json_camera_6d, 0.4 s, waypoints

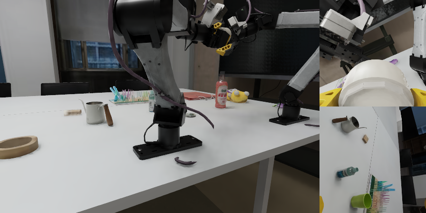R 250 -298 777, -95 32 -3, -32 -92 22, 93. L 234 -271 653, 89 -8 44, 40 60 -69, 59. Camera 219, 0 -98 -21
{"right": {"position": [0.250, -0.298, 0.777], "rotation": [-0.045, -0.217, -0.975, -0.319, -0.922, 0.220], "gripper": 0.093}, "left": {"position": [0.234, -0.271, 0.653], "rotation": [0.206, -0.793, -0.574, 0.396, 0.604, -0.692], "gripper": 0.059}}

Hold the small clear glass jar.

{"right": {"position": [0.270, -0.299, 0.736], "rotation": [0.220, 0.107, -0.970, -0.197, -0.969, -0.151], "gripper": 0.094}, "left": {"position": [0.234, -0.271, 0.653], "rotation": [0.215, -0.793, -0.570, 0.404, 0.604, -0.688], "gripper": 0.049}}
